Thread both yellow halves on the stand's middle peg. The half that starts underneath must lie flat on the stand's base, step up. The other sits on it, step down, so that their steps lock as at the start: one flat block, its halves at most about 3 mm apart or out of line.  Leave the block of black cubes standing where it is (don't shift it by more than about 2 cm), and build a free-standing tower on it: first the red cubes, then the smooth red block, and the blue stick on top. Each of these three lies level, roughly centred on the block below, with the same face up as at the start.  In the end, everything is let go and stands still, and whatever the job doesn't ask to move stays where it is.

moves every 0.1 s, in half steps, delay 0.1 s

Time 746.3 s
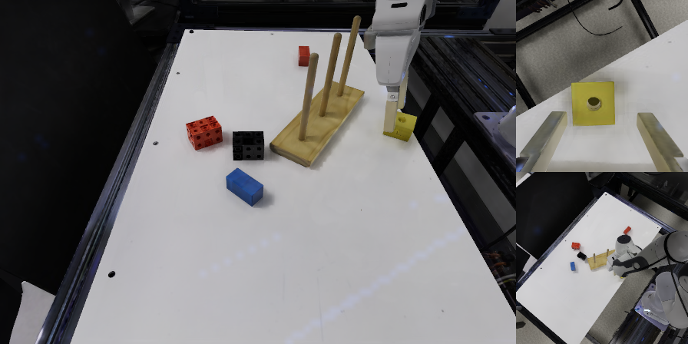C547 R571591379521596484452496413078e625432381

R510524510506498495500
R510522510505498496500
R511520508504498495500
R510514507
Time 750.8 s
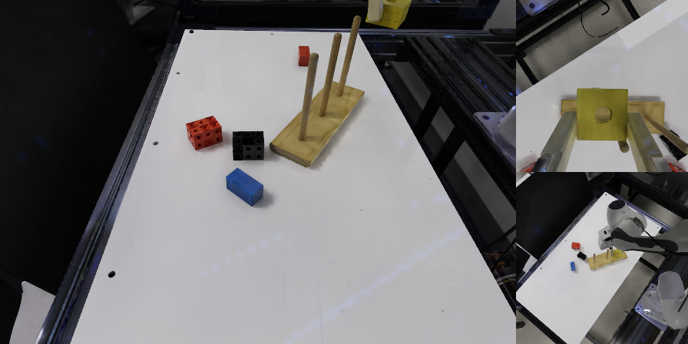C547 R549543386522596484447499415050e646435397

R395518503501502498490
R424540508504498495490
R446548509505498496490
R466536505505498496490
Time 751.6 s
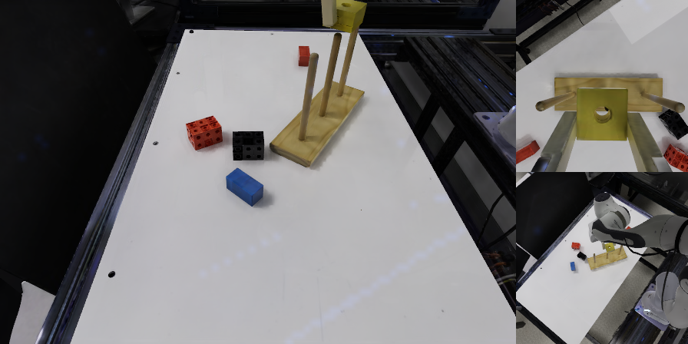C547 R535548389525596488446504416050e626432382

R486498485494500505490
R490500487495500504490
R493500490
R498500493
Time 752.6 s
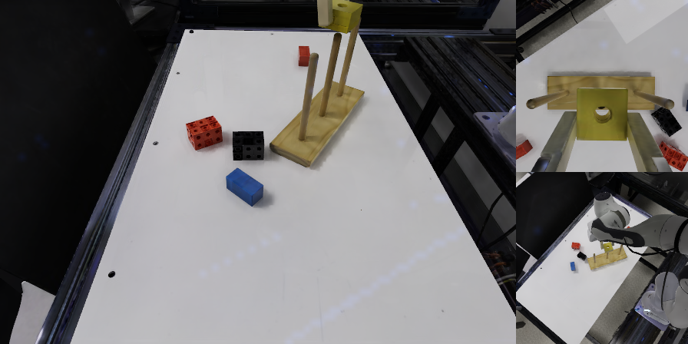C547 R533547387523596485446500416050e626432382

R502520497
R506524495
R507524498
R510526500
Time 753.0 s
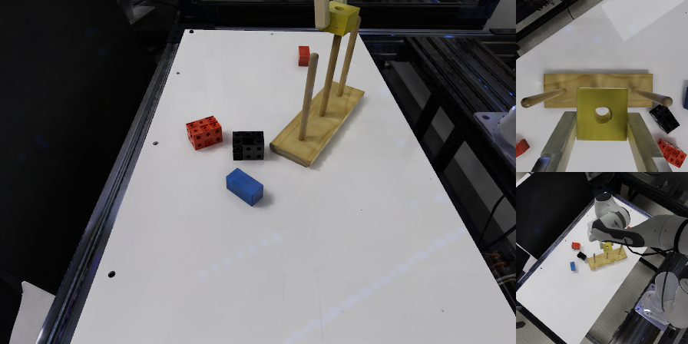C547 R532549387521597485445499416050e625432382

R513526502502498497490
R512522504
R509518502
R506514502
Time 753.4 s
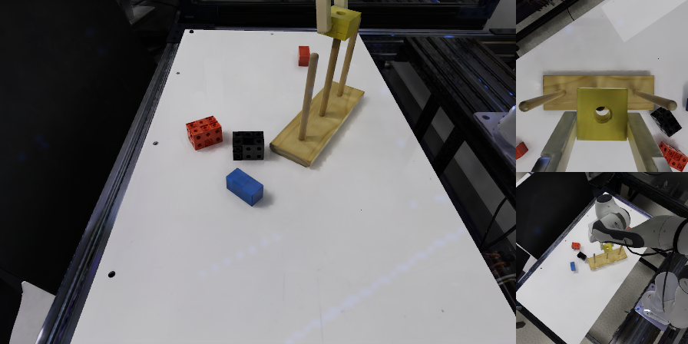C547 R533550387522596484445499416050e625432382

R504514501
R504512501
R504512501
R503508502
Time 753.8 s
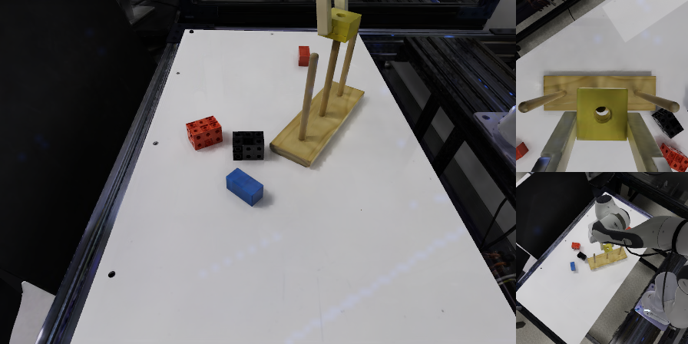C547 R533551387522596485446499416050e625432381

R502504501
hold
hold
hold
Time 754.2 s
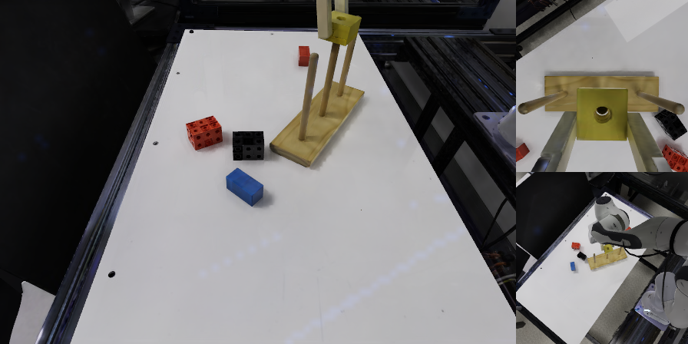C547 R533552387523596486446500416050e624432380

hold
R500504500
R500510500
R500516500
R502520501
R500528500
R496534499
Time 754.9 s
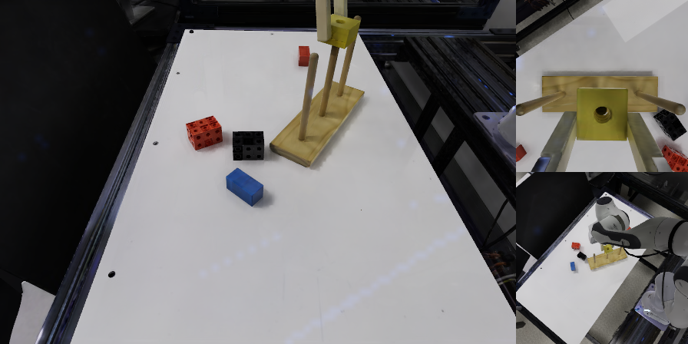C547 R533554387522596485445499416050e623432379

R493548500502502501490
R492560501
R495574504
R500582507507500498490
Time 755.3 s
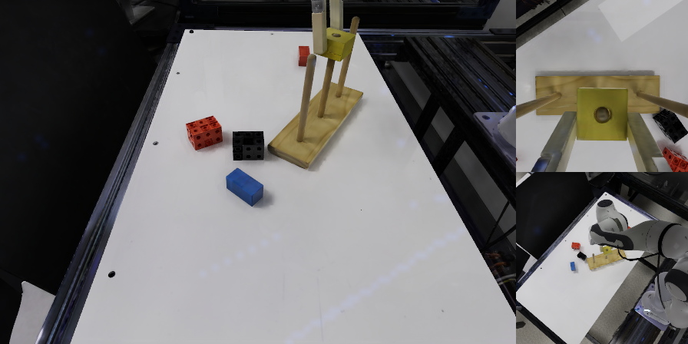C547 R532561386520596482444496417050e617433372

R504586511508498496490
R506588512508498496490
R508588513506498495490
R509588512504498495490
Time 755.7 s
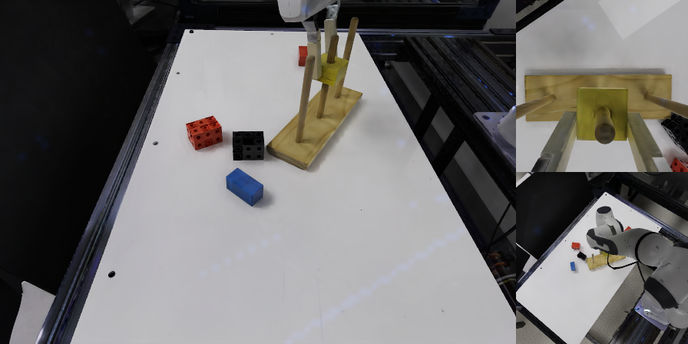C547 R532572385520597484445497417050e609436362

R507582510
R506572509
R504560508
R501546506
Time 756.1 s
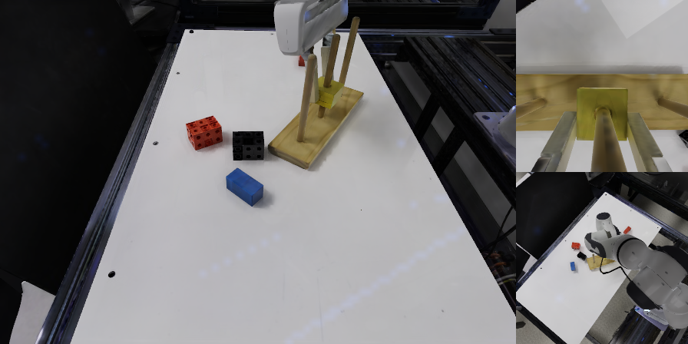C547 R533584386521597485445499416050e600442354

R498534503
R496526502
R494522501
R494518501
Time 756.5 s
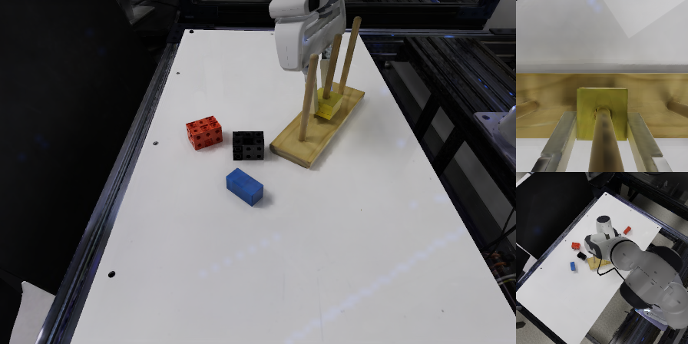C547 R534589387522596486445500416050e596445352

R494518501
R497518500500498497490
R497516500
R497512500e488506509
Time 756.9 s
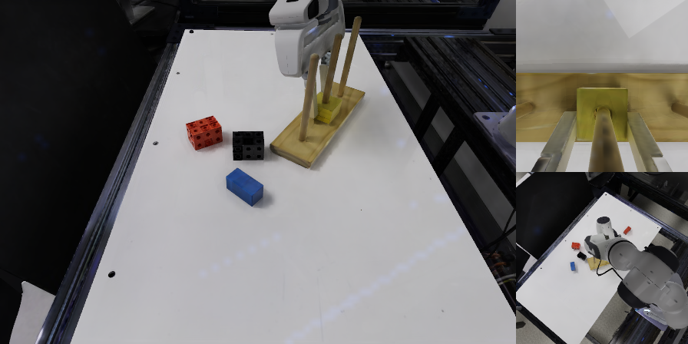C547 R534592387523596486445501416050e594446351

R496508499e492504511
R494504501
R496504499
R497504500
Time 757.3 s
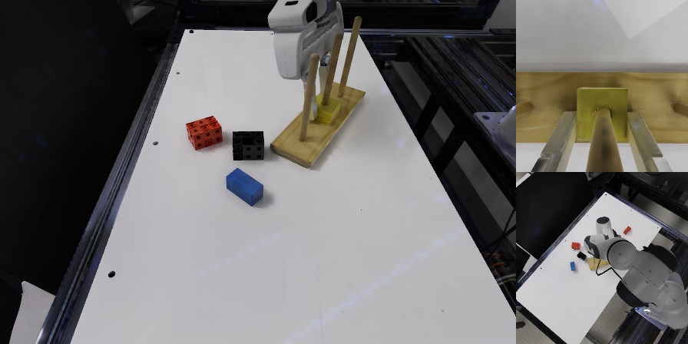C547 R534593387523596486445500416050e593447351

R497504500
hold
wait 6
R498502499500500500516
R498502499500500500516
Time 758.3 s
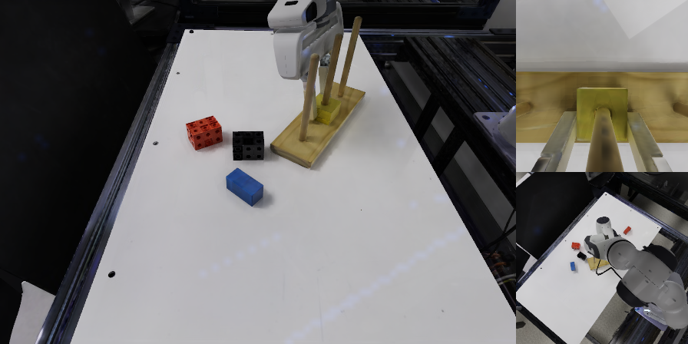C547 R534593387523596486445500416051e593447351

R498502499500500500514
hold
hold
hold
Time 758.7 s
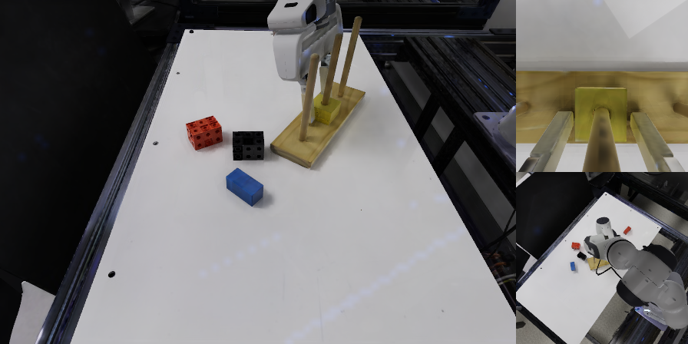C547 R534593387523596486445500416064e593447352

hold
R503476502499496494512
R506456505497494490512
R480434503498510493507
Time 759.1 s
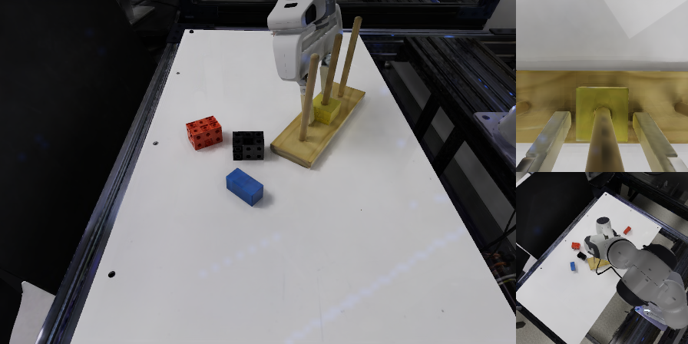C547 R534593387524596486447501415075e593447352

R452416501497528500500
R427414500500552510500
R417420500503568512500
R422432494504576511495
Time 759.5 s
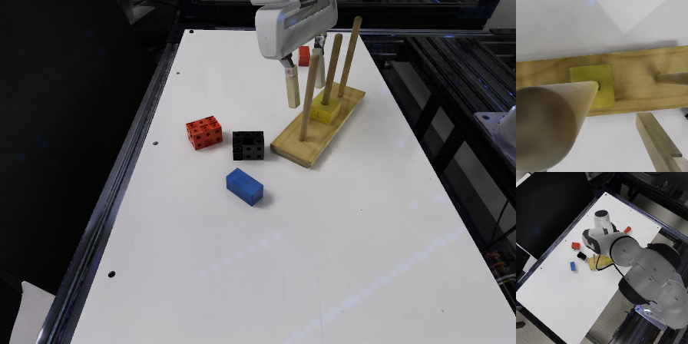C547 R526584389520597484434501425076e594445354

R424444485503578510495e520486510
R425456476504578508500e513492500
R426464472505578506500
R429470464505578504500
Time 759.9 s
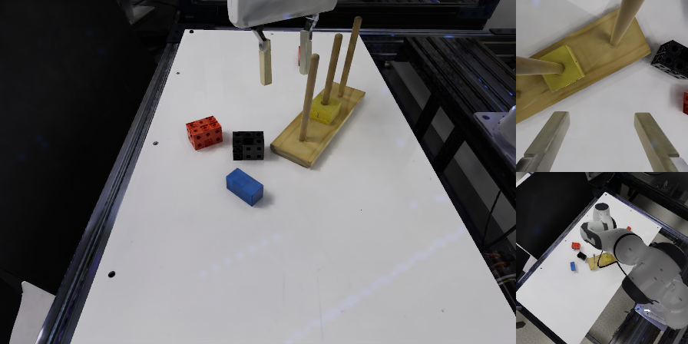C547 R514576390509598483410500456072e596444355

R430476460506578502500
R430484457507578500500
R429492461510576500500
R428502463512576497500e474534445
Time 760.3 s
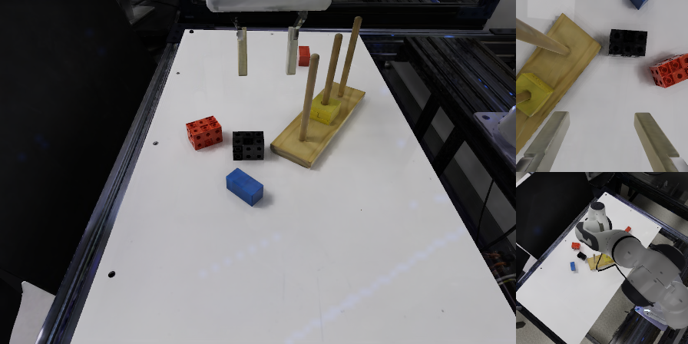C547 R505572385501599483400500495072e596444353

R426510465514578495500e467542440
R426516462512578494500
R426522459512578494500
R427530457512578494500
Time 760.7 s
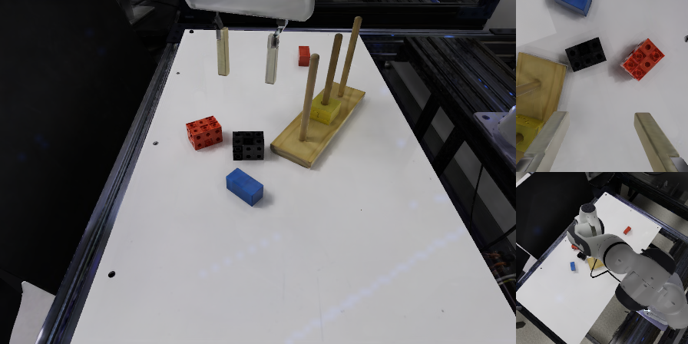C547 R496572379498599489406502534072e593448347

R430536457512578491500
R432544457512576491500
R431548458510576490500
R432554464510566493500
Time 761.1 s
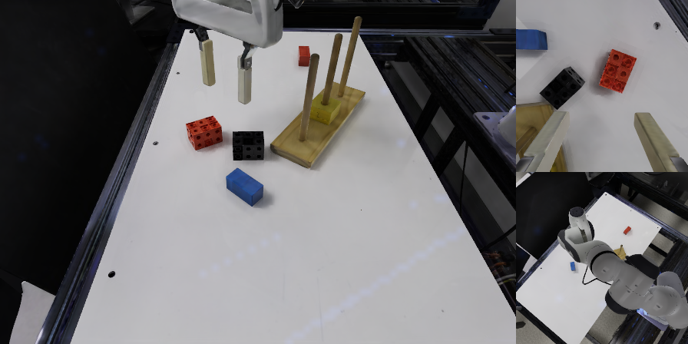C547 R487576373499600495427503569072e587457340

R435558466509556494500e448588463
R448556476508534496500e455572476
R462552484504520498500
R475532494501510498500
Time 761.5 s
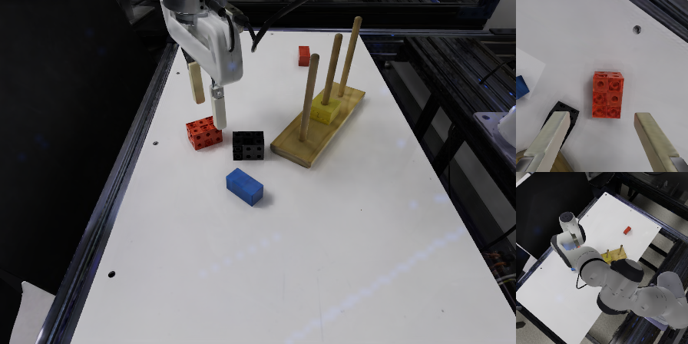C547 R480585369501600500447500585072e581467334

R482514497
R485500494
R488496489
R491496486
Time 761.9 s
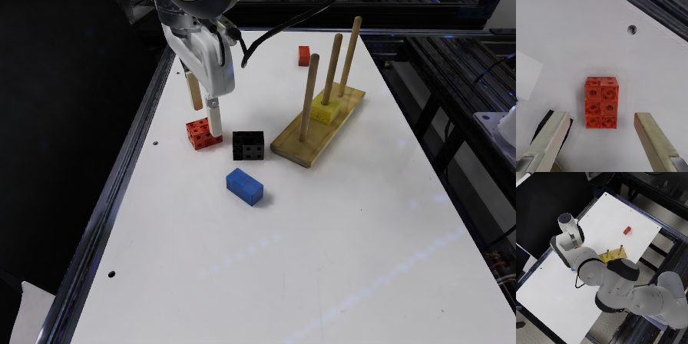C547 R478588370502600502450499586072e579470334

R494498488
R498500493
hold
hold
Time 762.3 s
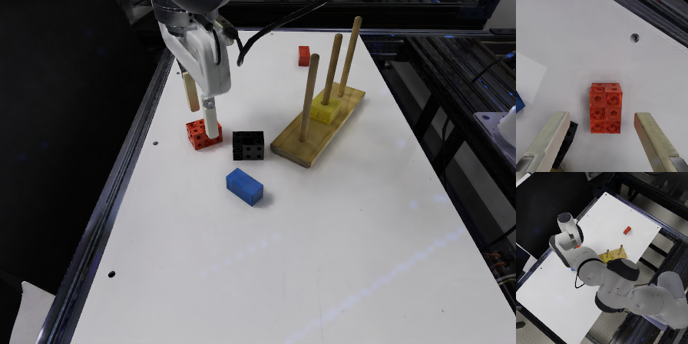C547 R477588368501600499450501587072e579470334

R502502504
hold
hold
hold
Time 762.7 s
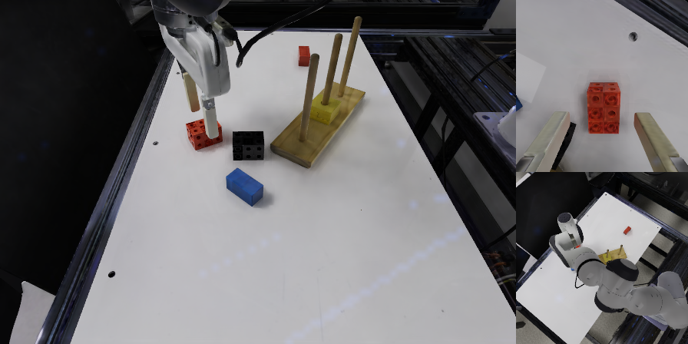C547 R477588369501600500451501587072e578471334

hold
hold
hold
hold
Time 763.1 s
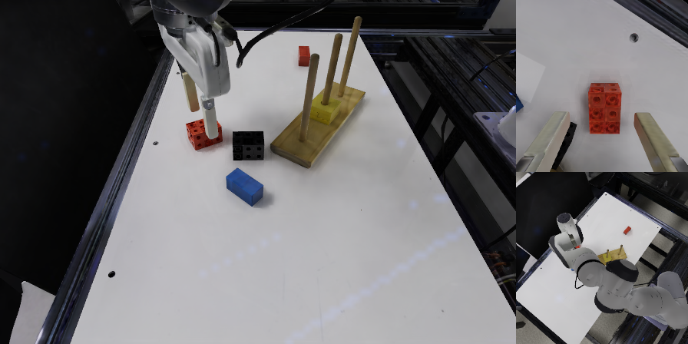C547 R477588368501600500450500587072e579471333

hold
R496514502498502503500
R492526504
R491528506499502504500
R491532508
R492532507
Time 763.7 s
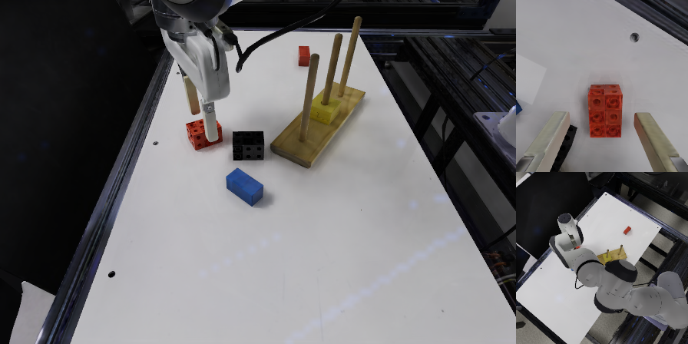C547 R477590368501600500452501588072e578472333

R494530505
R493522502
R493520502
R493518502499496502500
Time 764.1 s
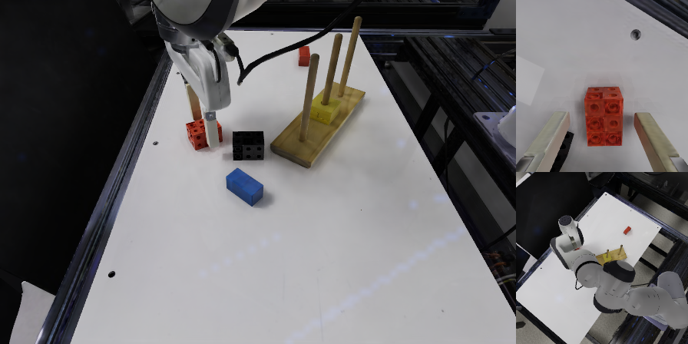C547 R477594369501600501453500588072e577475332

R495518504
R495518504
R495518504497494500500
R493514502497494500500
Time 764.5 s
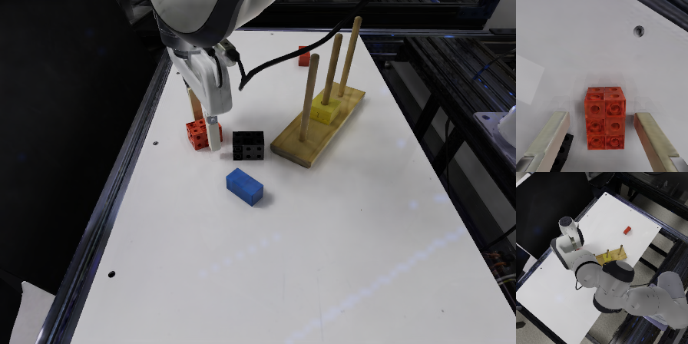C547 R478596369502600501453500588072e577475332

R492510501499494502500
R489506502498494503500
R487504500498494503500
R487504500498494503500
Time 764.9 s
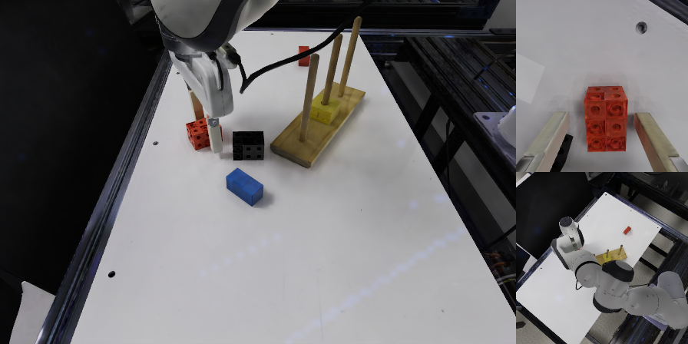C547 R478597369502600501453500588072e576476332

R487504500498494503500
R490504500
R493502502
hold
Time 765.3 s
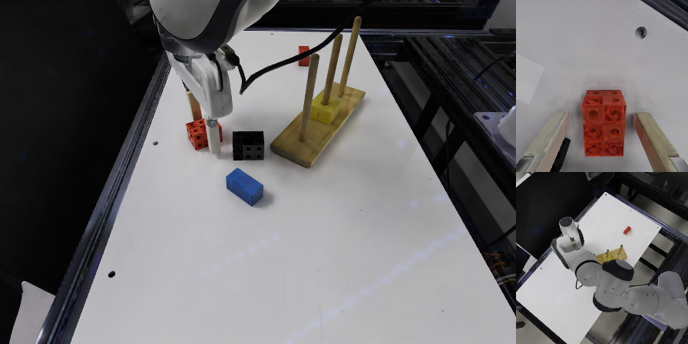C547 R477598369501600500451500587072e576476333

hold
R501496496
R501498496
R502498497
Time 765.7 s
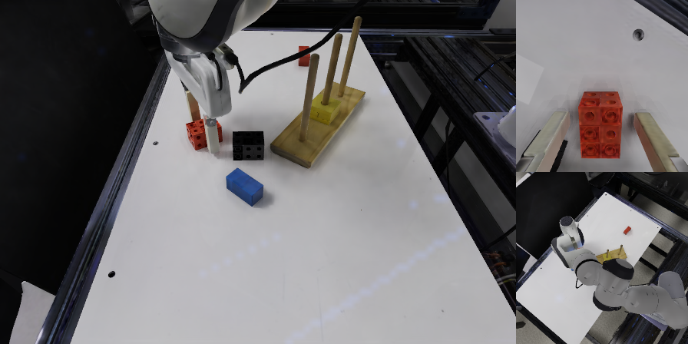C547 R476598369501600500450500587072e575476334

R504498498
R503498500
R503498500
R503498500
R503498500
R503498500500502500460
R503498500500502500460
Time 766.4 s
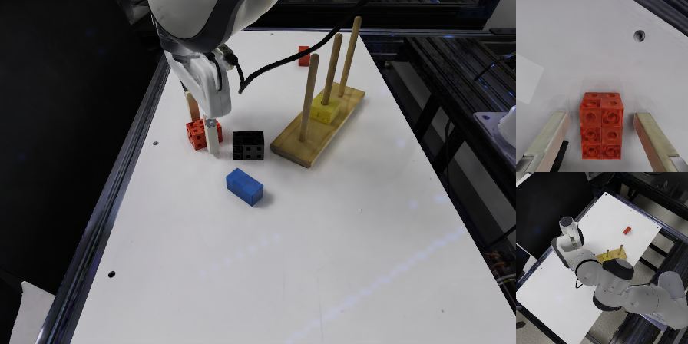C547 R476598369501600500450500587065e575476334

R503498500500502500460
R503498500500502500461
R503498500500502500462
R503498500500502500462
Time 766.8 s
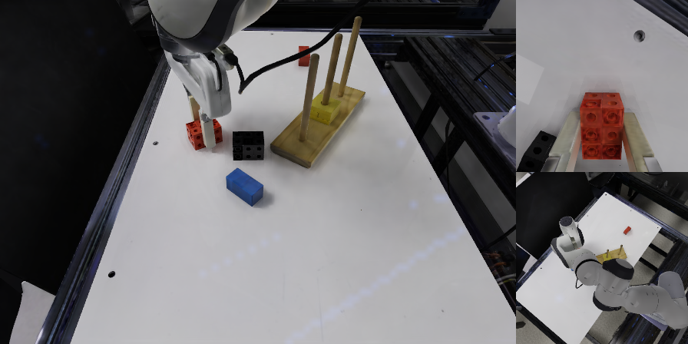C547 R476598369501600500450500587038e576476334

R503498500
R513480500501500496490
R523462500500500490490
R520432503502510491490
R516406509503520492490
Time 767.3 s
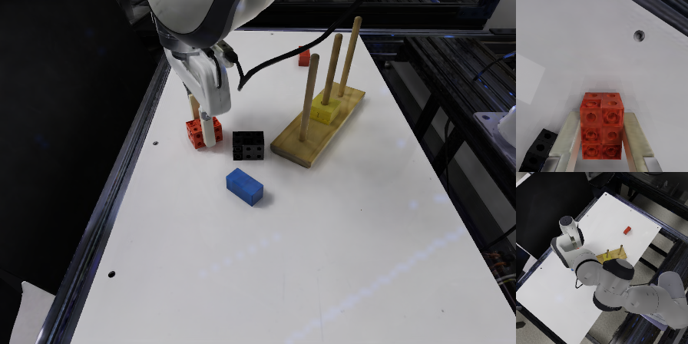C547 R477596369502600499451502587038e576475334

R518398509504528498490
R525398504506530502490
R550416490505536504490
R572432477505540504490e580418487
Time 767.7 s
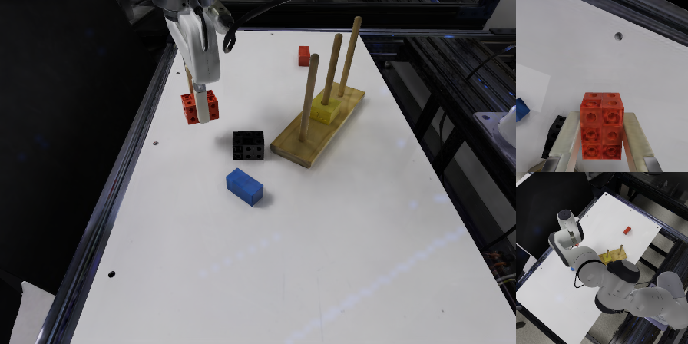C547 R476581369499600499465501594038e581469333

R592466464503540502490e582422484
R602492457502540501490
R599520462500534497490
R589538472501528496490
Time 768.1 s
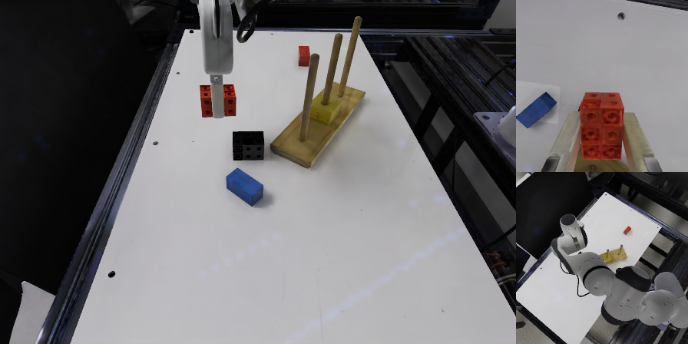C547 R487577363497600499486501599038e591460330

R565542487502516494490
R545540496504508495490
R520524500
R504510501
